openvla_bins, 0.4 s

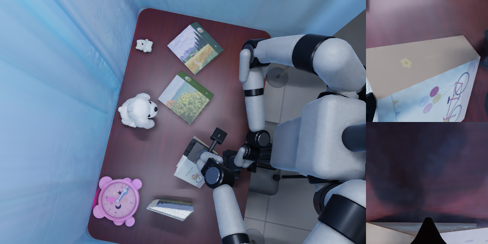R 158 184 1042, -42 26 87, -10 94 -33, 0. L 80 117 916, 9 -4 100, 85 52 -5, 90. Camera 1085, -1 -15 -99

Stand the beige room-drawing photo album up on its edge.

132 130 128 128 128 128 0 162 145 105 128 128 128 255
